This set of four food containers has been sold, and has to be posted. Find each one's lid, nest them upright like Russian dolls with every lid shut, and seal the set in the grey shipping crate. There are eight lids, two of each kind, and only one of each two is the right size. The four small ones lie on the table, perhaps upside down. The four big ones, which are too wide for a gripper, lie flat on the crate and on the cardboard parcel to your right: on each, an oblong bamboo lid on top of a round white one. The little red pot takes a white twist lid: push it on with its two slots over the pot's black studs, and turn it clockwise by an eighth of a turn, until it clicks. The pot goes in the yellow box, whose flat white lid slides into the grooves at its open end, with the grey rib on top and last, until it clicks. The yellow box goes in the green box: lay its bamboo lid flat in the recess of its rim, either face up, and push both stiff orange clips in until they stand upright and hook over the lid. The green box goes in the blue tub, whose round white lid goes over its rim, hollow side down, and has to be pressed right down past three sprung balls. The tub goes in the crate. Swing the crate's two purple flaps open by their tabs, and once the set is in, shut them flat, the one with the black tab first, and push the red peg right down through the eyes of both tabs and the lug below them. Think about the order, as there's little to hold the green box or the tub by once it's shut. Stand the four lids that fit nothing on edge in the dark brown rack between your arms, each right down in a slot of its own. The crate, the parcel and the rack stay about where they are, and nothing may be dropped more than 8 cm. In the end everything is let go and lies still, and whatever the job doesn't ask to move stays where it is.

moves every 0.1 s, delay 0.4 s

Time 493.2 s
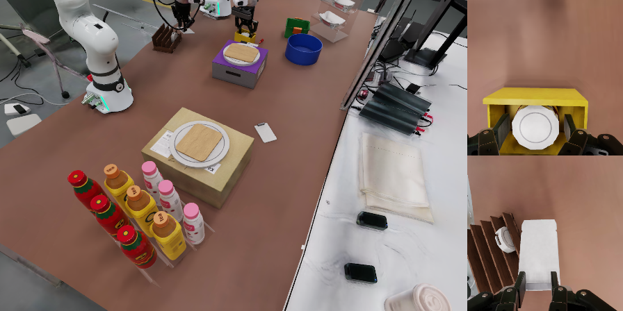C554 R441672581485594531575531442034e384545489 L529703622497600495414500551065e503545690

R502497514483517516490
R503497514483517516490
R502497513483517517490
R502496513483517517490
R501496514484518518490
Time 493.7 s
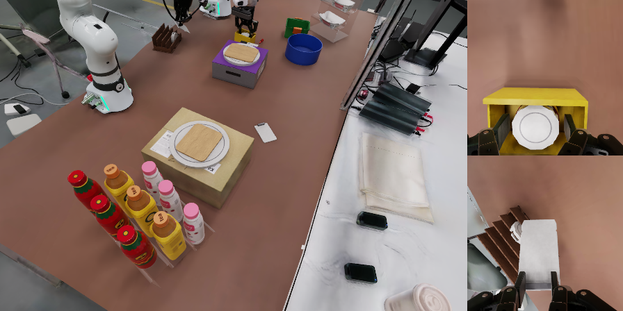C554 R436667585466591522552538424034e390547494 L529703622497600495414500551065e503545690

R500496516485519518490
R500497516485519519490
R499497516484519519490
R499497515484518519490
R499497515484518518490
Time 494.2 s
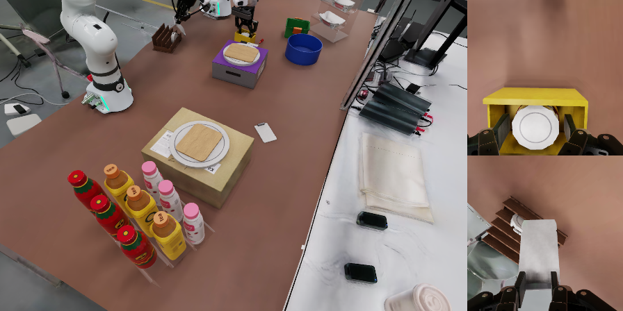C554 R434666589447584514525532409034e399552503 L529703622497600495414500551065e503545690

R501498512488513513490
R502498511488513512490e520515509
R500497511487514513490
R499496510488512512490
R499496511488512513490
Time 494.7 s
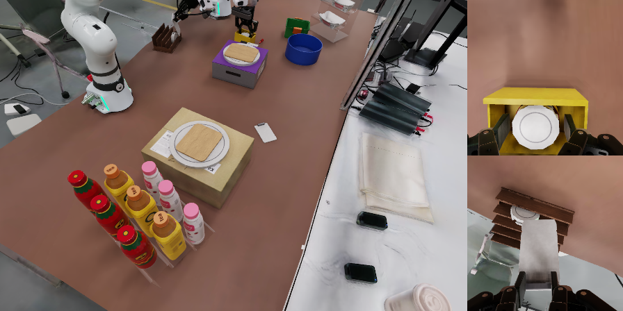C554 R431665593431571515500520402034e406557508 L529703623497600495414500551065e503545690

R498497512487513515490
R498498511488511513490
R500499509491508508490
R501499507493505504490
R501497505494503502490
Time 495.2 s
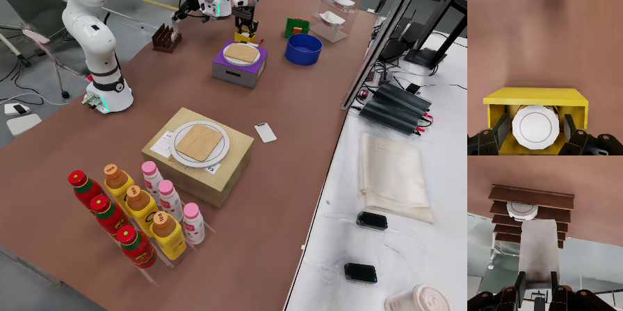C554 R430665595424563517486511402034e411561510 L529703623497600495414500551065e503545690

R501496505494502502490
R501496504495502501490
R501498503496502501490
R501501501497501501490
R501502499
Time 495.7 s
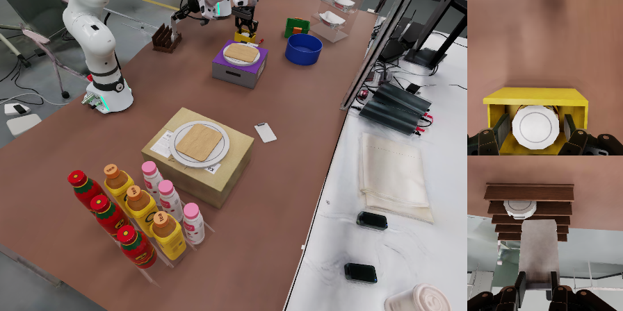C554 R430665596420557519479504402034e413563512 L529703623497600495414500551065e503545690

R501503498
R501502498
R500501498
R500500498
R500500498
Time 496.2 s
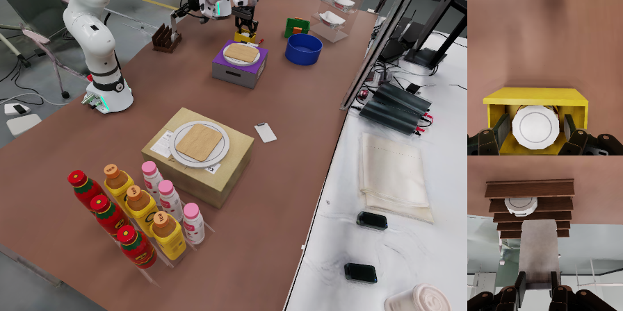C554 R430664598420556519477501403034e414564512 L529703623497600495414500551065e503545690

R500500497
R500500497
R500500498
hold
hold
hold
